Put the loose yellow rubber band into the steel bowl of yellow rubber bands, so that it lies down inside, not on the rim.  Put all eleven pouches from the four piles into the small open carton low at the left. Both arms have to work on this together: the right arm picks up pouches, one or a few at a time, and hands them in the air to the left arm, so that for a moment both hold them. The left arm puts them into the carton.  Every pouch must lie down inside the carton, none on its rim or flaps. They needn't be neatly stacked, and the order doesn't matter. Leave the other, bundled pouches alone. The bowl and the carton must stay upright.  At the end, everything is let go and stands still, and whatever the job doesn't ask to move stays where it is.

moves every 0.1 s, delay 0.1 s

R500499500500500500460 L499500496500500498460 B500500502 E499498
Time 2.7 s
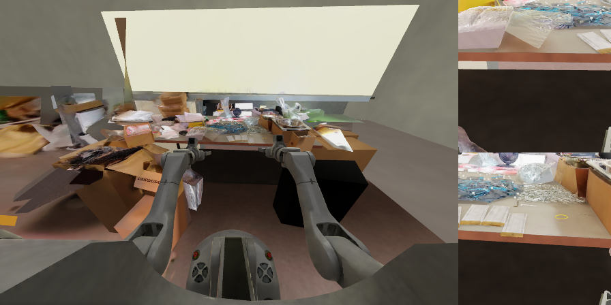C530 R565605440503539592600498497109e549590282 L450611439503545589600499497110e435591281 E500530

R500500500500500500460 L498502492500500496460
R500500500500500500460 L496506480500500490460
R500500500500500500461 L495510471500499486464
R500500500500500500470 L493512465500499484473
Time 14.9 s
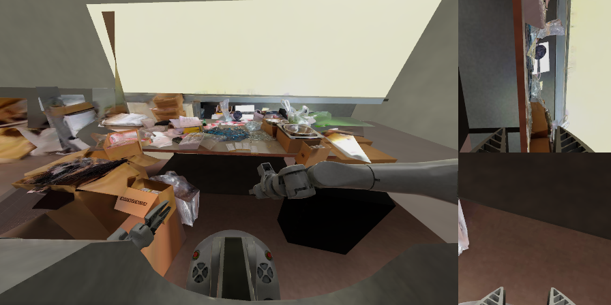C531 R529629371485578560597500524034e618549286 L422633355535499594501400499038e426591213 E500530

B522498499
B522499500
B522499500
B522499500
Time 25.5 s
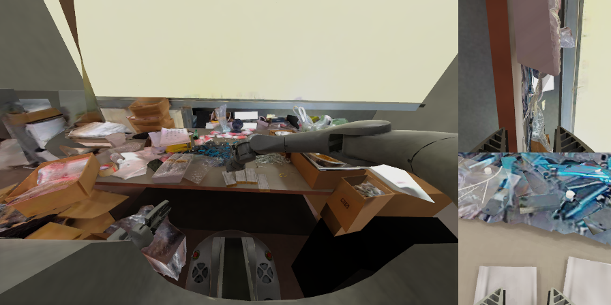C531 R501635419485578561597500524035e582548319 L427635350534499594501400499038e432594208 E500530

R487502513
R491505510
R492508511
R493509511
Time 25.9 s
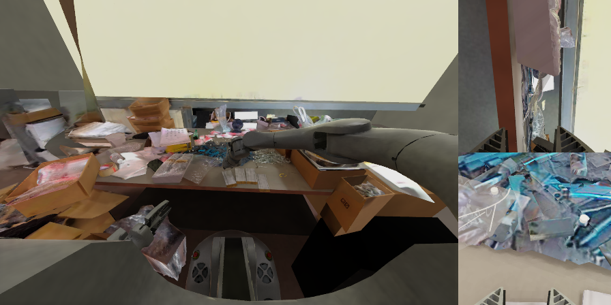C531 R498635424484578561597501525035e575548320 L427635350534499594501400499038e432594208 E500530

R494510507
R497507503
R498508500
R499509500
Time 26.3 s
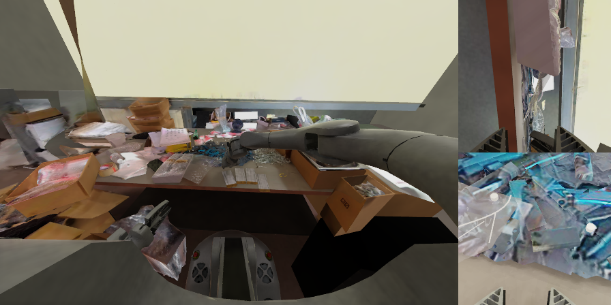C531 R497637427484578560597500525035e570549320 L427635350534499594501400499038e432594208 E500530

R499511500
R499509500
R499509498
R499509497
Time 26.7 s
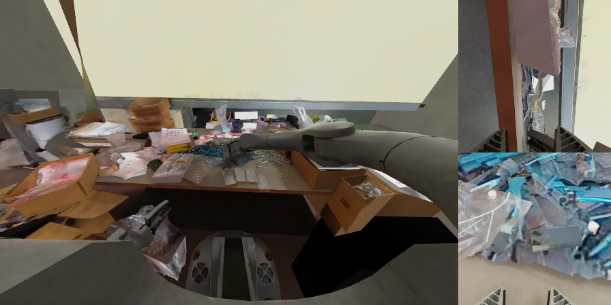C531 R496639427484578560597500525035e569550320 L427635350534499594501400499038e432594208 E500530

R499508498
R499505499
R500504498
R500504498
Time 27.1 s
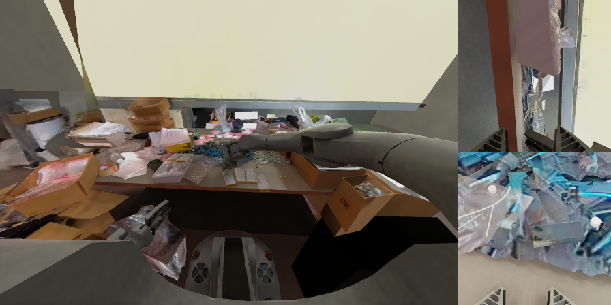C531 R496641427484578560597500525035e568551320 L427635350534499594501400499038e432594208 E500530

R500504498
R500503499
R500503499
R500503499
R500503499
R500502499
R500502499
R500502499
R500502499
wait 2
R500502499
hold
R500502499
R500502499
R500501498
R500501497
R501501494
R502501493
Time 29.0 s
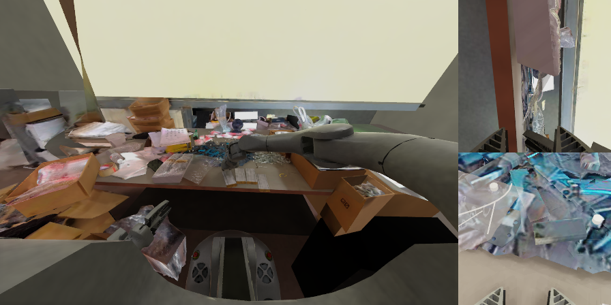C531 R496641426484578560597500526035e570551320 L427635350534499594501400499038e432594208 E500530

R503501492
R503501491499502500500
R503501491
R502501490
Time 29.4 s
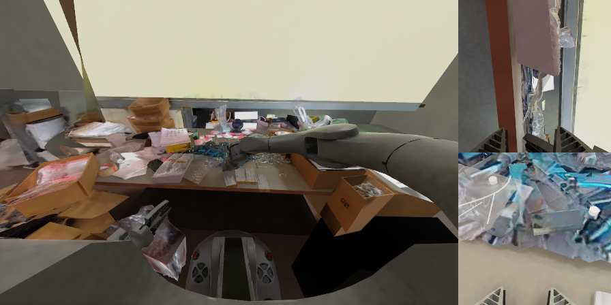C531 R497641424485578560597500524035e572551320 L427635350534499594501400499038e432594208 E500530

R502501490499502500500
R502501490
R501501489
R501501489499502501500
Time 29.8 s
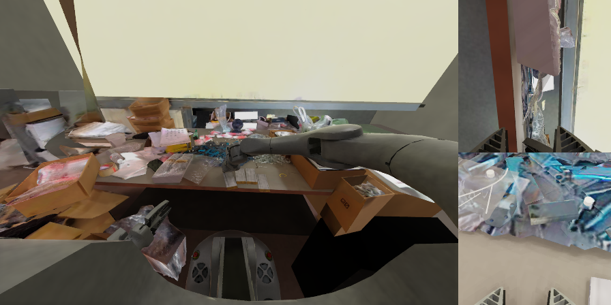C531 R499641420487578561597499522035e575551319 L427635350534499594501400499038e432594208 E500530

R501501489
R501501489499502500500
R502501489
R501501490499502501500e506493501
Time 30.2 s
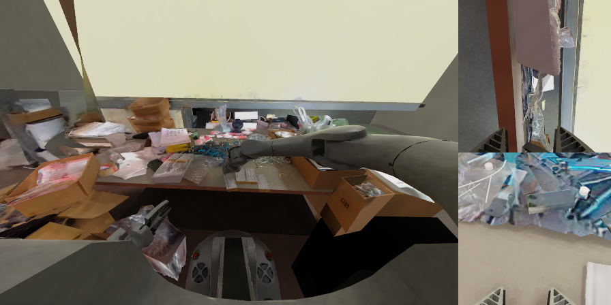C531 R499641417488578561598499520035e577551319 L427635350534499594501400499038e432594208 E500530

R501501490e506492502
R502500490
R502501490499501500500
R503501492
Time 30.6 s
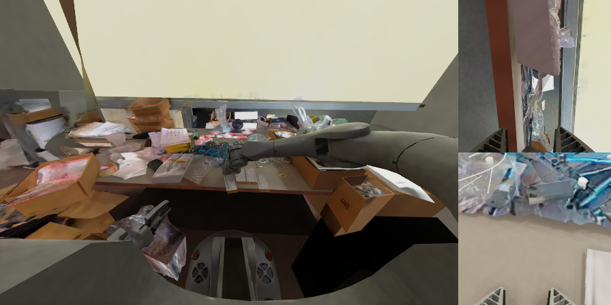C531 R500641414488578561598500519035e579550319 L427635350534499594501400499038e432594208 E500530

R502501495
R502501497e500495502
R501499499e499492503
R500495500
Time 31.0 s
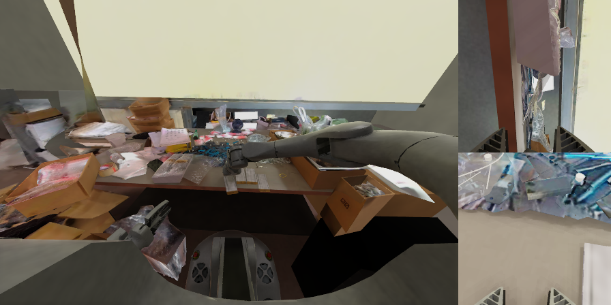C531 R500641413489579561598500518035e579548319 L427635350534499594501400499038e432594208 E500530

R500490502
R499485503
R505484502499502500500
R509483502498503500500e503479505
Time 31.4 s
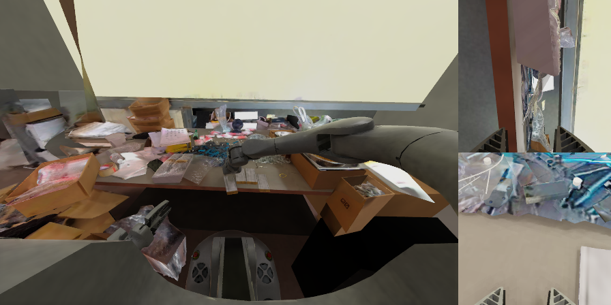C531 R501638413489579560599500517035e580545320 L427635350534499594501400499038e432594208 E500530

R521488500494505499500e506476505
R526488501494505499500
R524492501495504499500
R521494500495504500500
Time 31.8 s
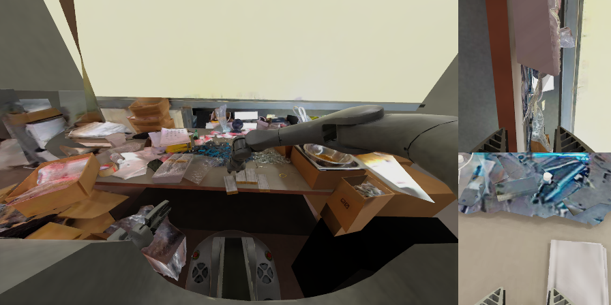C531 R510636412494584554599500511035e582539321 L427635350534499594501400499038e432594208 E500530

R517494500496504500500
R515494501497504500500e502483503
R511495501497503500500e500481503
R507491505
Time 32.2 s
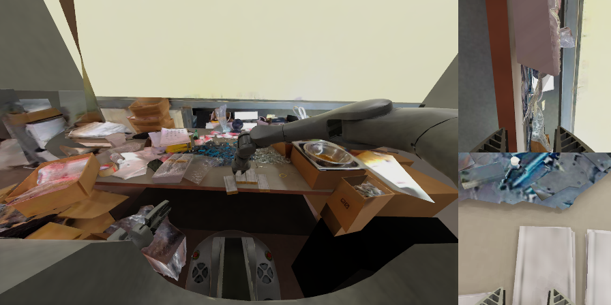C531 R517636411497587549600500506035e584536321 L427635350534499594501400499038e432594208 E500530

R505493502499501500500
R504498499
R505498500498501500500e498488502
R506498499e498486502
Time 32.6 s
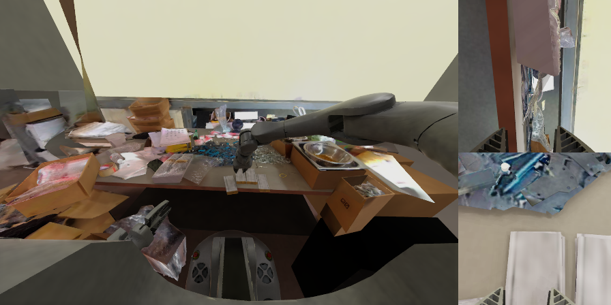C531 R520636411498589546600500505035e584532322 L427635350534499594501400499038e432594208 E500530

R504492503499501500500
R503494502
R502497500
hold
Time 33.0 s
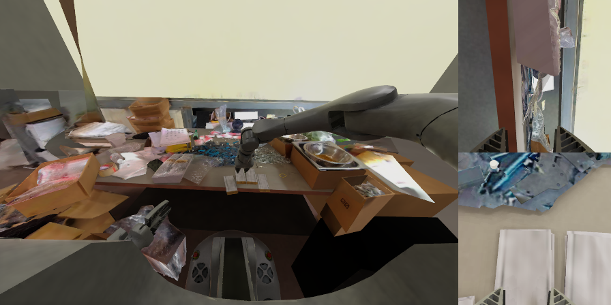C531 R521635411498589546600500504035e584530322 L427635350534499594501400499038e432594208 E500530

hold
hold
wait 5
R499500504502501500500
R499501508503501500500
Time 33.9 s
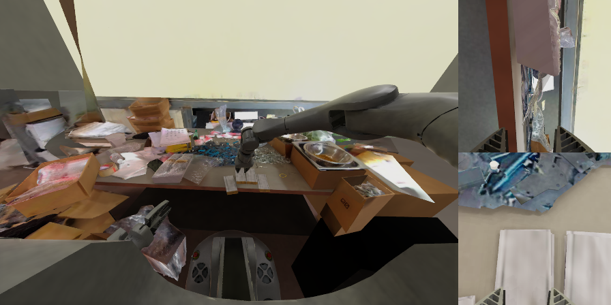C531 R520634411498589546600500503035e584530322 L427635350534499594501400499038e432594208 E500530

R499501518508500500500
R499503526512500500500
R496504528513500501500e497507500
R496504529514500501500e494509500
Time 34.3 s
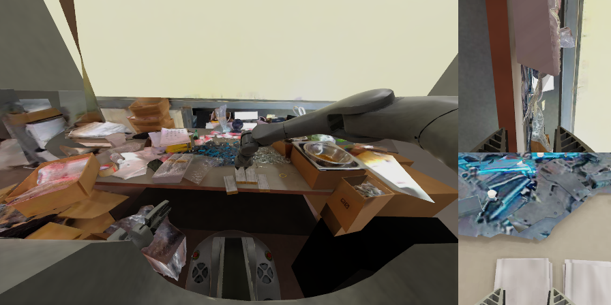C531 R521634423499580560600500503035e583533322 L427635350534499594501400499038e432594208 E500530

R494504530511500501500
R494511526507500501500
R498514519503500500500
R498515511
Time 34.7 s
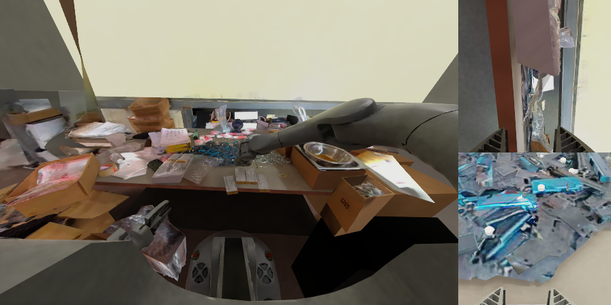C531 R520637432498574567600500502035e579537322 L427635350534499594501400499038e432594208 E500530

R498513505
R498512500
R499509499
R499506500
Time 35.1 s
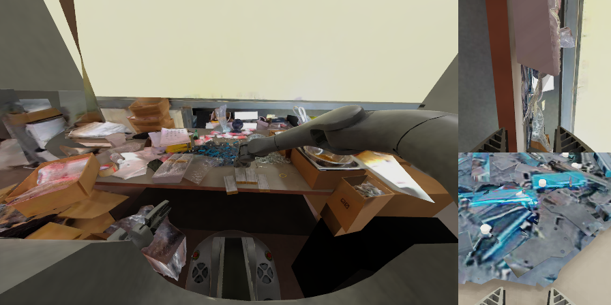C531 R520641433498574567600500502035e577540322 L427635350534499594501400499038e432594208 E500530

R499503501
R499502500
R499502498
R499502497
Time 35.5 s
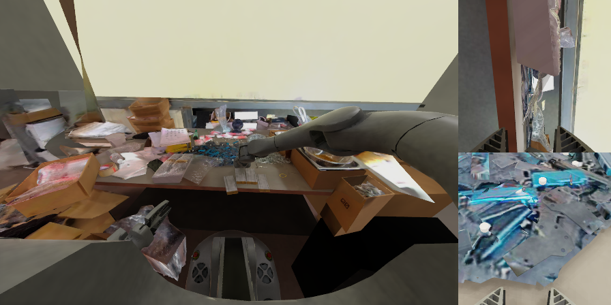C531 R519641432498574567600500503035e577540322 L427635350534499594501400499038e432594208 E500530

R500502495
R501501494
R502501492
R502501491
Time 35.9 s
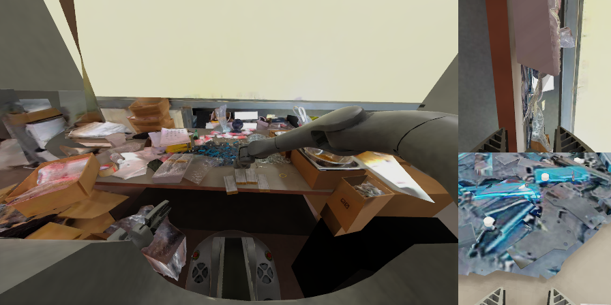C531 R519641430498574567600500503035e578540322 L427635350534499594501400499038e432594208 E500530

R502501491
R501501492
R501501492
R501501491
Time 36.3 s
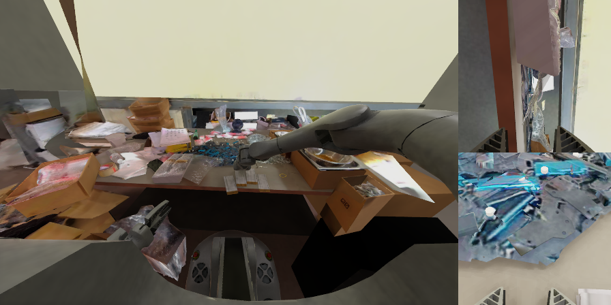C531 R519641426498574567600500503035e581539321 L427635350534499594501400499038e432594208 E500530

R502501491
R502501492
R502501492
R501501492
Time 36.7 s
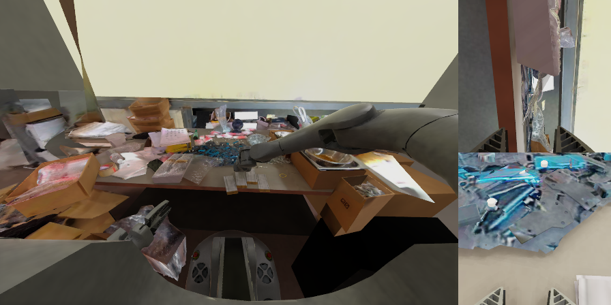C531 R519641423498574567600500503035e583538321 L427635350534499594501400499038e432594208 E500530

R501501491
R501501491e502492501
R501501491e501491501
R500501491
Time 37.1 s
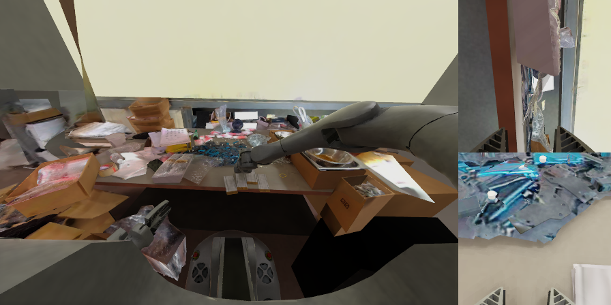C531 R520641420498574567600500503035e584537321 L427635350534499594501400499038e432594208 E500530

R499501490
R501501491
R501501491
R501501491
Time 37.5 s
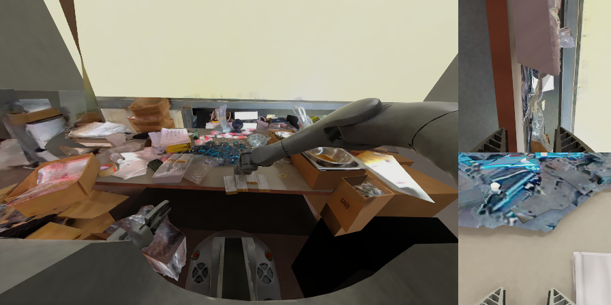C531 R519641417498574567600500503035e585535321 L427635350534499594501400499038e432594208 E500530

R501501491e500492501
R502501491e500490502
R500501492
R498501493
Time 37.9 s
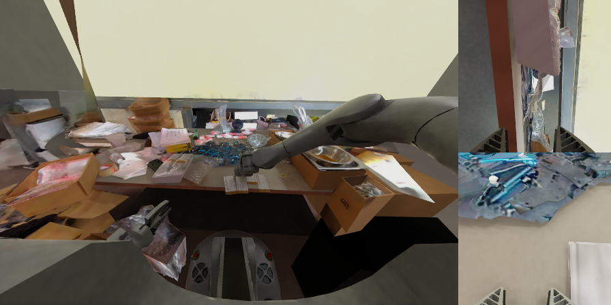C531 R520641414498574567600500503035e586533321 L427635350534499594501400499038e432594208 E500530

R499501495
R500501498
R501498500
R501496501
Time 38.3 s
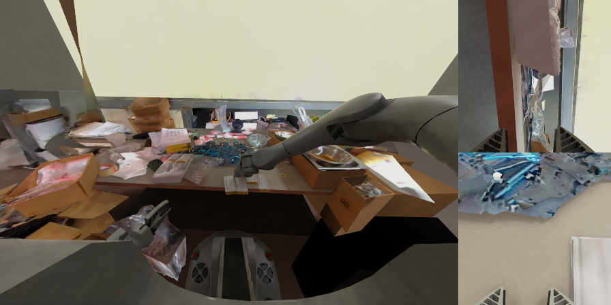C531 R520641413498574567600500503035e586531321 L427635350534499594501400499038e432594208 E500530

R501490503e498486502
R500485504e497482503
R501482505499500500500
R508485502496501500500
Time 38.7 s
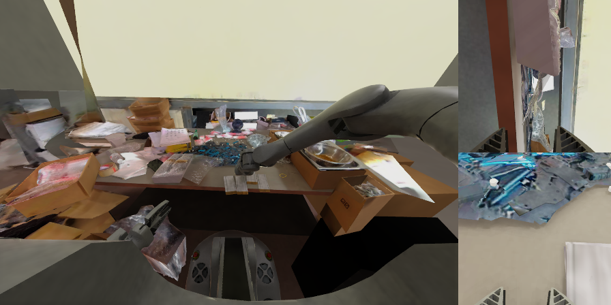C531 R521637413499575566600500502035e586527321 L427635350534499594501400499038e432594208 E500530

R518491498492502501500
R521492499491503501500
R520493501493503500500
R514494502495502501500
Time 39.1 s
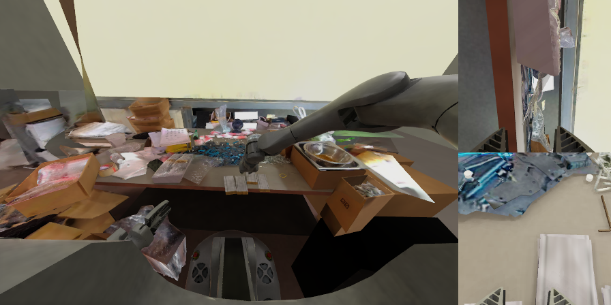C531 R530636411501583556600499499035e589522320 L427635350534499594501400499038e432594208 E500530

R512495501495502501500
R510496501495502501500e500491500
R507495501497501501500e499492500
R507496502498501500500
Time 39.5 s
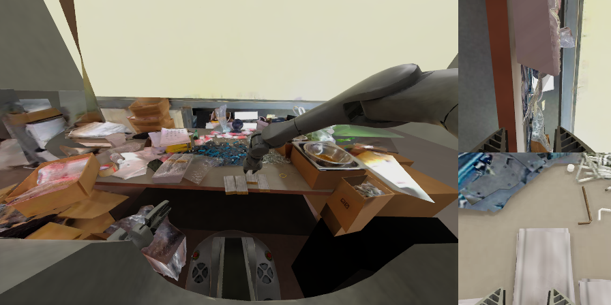C531 R534635410502586550600500496035e590520320 L427635350534499594501400499038e432594208 E500530

R506498501498501500500
R507499501498501500500
R506498500497501500500
R506498501497501500500
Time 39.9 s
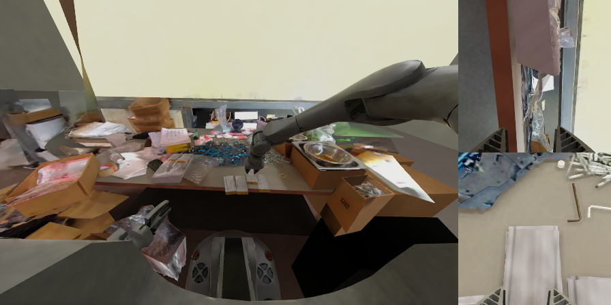C531 R537635409503589546600500495035e590519320 L427635350534499594501400499038e432594208 E500530

R503498502
R498498502
R497498502
R497498502
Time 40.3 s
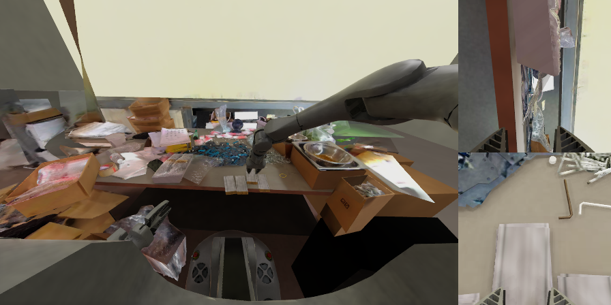C531 R538635410503589545600499494035e590518320 L427635350534499594501400499038e432594208 E500530

R497498502
R497498502
R497498501
R498499501
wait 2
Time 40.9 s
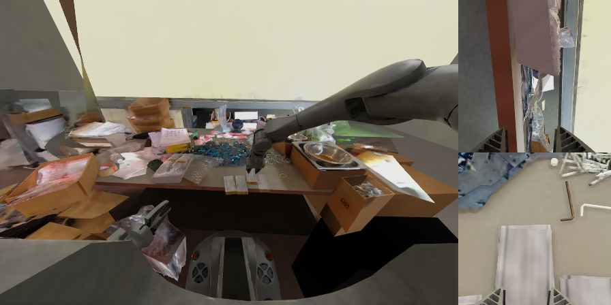C531 R538634410503589545600500494035e590519320 L427635350534499594501400499038e432594208 E500530

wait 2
R500500506501500500500
R500500511503500500500
R501502523505500500500
R502503533507500499500
R503503526506500499500
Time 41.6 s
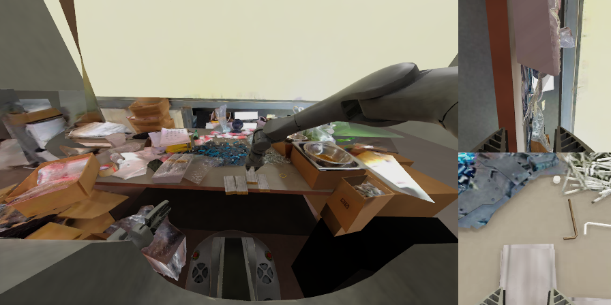C531 R538634420503585552600500494035e587521321 L427635350534499594501400499038e432594208 E500530

R501506525505500500500
R503508532506500499500
R503508525504500499500
R502512516
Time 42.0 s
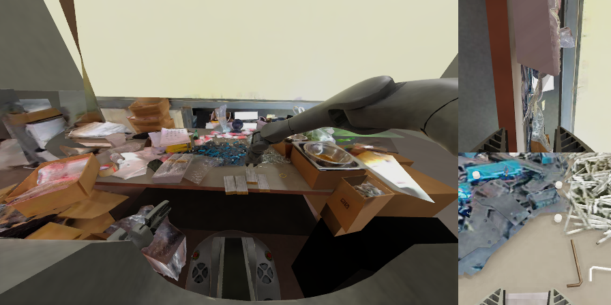C531 R538635431503582557600501494035e583527322 L427635350534499594501400499038e432594208 E500530

R502516515
R501517509
R500515501
R500511498
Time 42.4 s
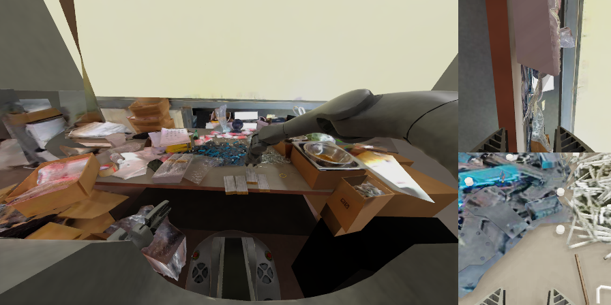C531 R538640434503582557600501494035e580531323 L427635350534499594501400499038e432594208 E500530

R501508498e502509498
R502504497
R505505493
R503503492
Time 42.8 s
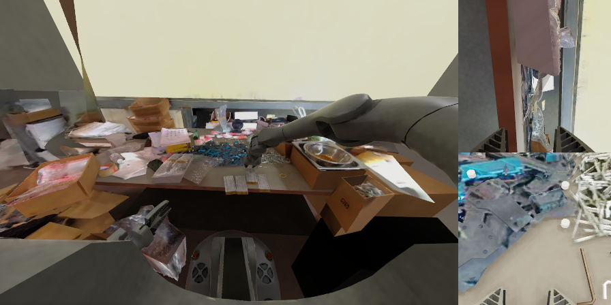C531 R538641433503582557600501494035e580533322 L427635350534499594501400499038e432594208 E500530

R503502492
R503502491
R503502491
R503502490
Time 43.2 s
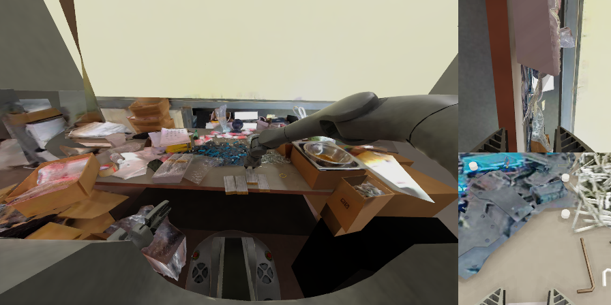C531 R537641430502582557600501495035e583532322 L427635350534499594501400499038e432594208 E500530

R504502491500499499500
R505502491
R505502491
R505502491
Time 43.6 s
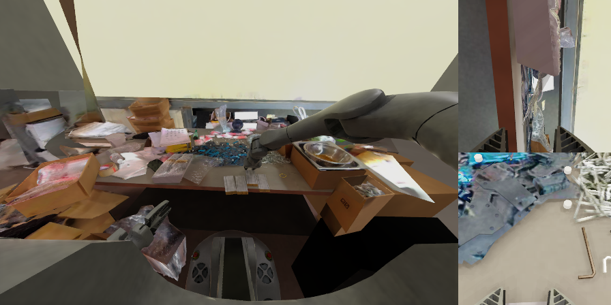C531 R536641426501582557600501496035e585530321 L427635350534499594501400499038e432594208 E500530

R505502491
R505502491
R505502491
R505502491
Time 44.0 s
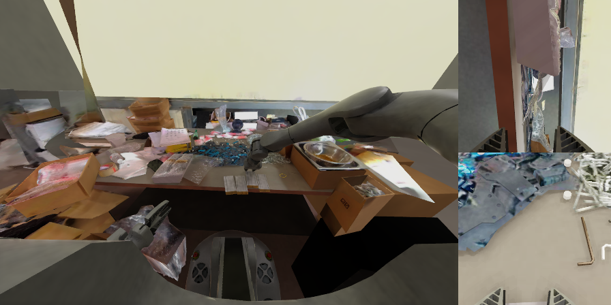C531 R536641423502582557600501496035e587529321 L427635350534499594501400499038e432594208 E500530

R505502491500499499500
R505502491
R505502491
R505502491
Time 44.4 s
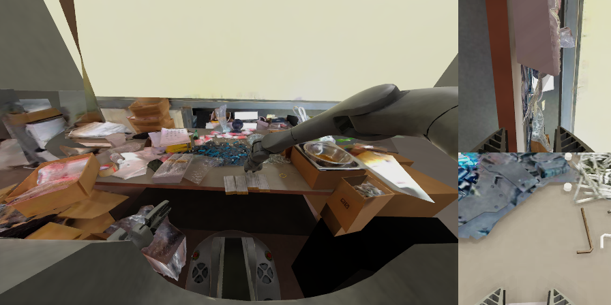C531 R536641420501582557600501497035e589528320 L427635350534499594501400499038e432594208 E500530

R505502491
R505502491
R505502491
R505502491500499498500
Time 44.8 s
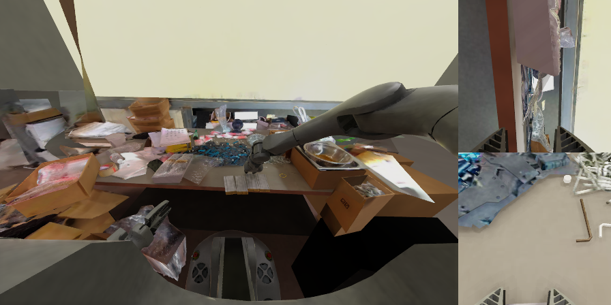C531 R536641417501582557600501497035e591527320 L427635350534499594501400499038e432594208 E500530

R505502491
R505502491
R505502491
R505502492
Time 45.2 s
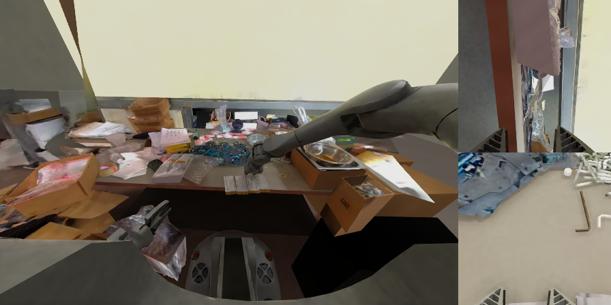C531 R536641413501582557600501498035e592526319 L427635350534499594501400499038e432594208 E500530

R504502493
R505502496
R505502498
R505499500
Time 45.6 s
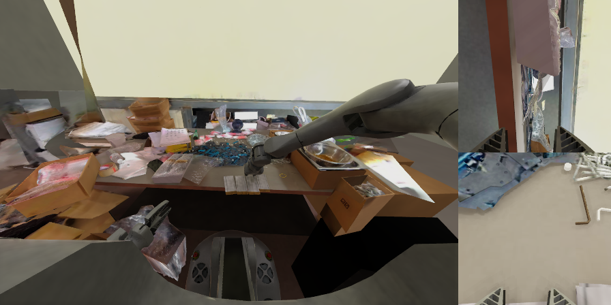C531 R535641412501582557600501498035e593526319 L427635350534499594501400499038e432594208 E500530

R505496501
R505490502
R505486502
R509486496499500500500
